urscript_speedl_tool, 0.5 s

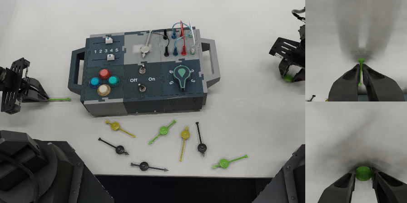R 318 693 398, 0 100 -2, 81 -1 -58, 20. L -367 687 357, 42 91 0, -1 0 100, 2. Camera 706, -8 90 44, 100 8 0

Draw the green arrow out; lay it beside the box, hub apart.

speedl(in_tool([-0.002, 0.001, 0.000, 0.00, 0.00, 0.00]), a=5) # right
rq_move(193) # right
speedl(in_tool([-0.004, -0.001, 0.001, 0.01, -0.01, 0.00]), a=5) # left
rq_move(255) # left
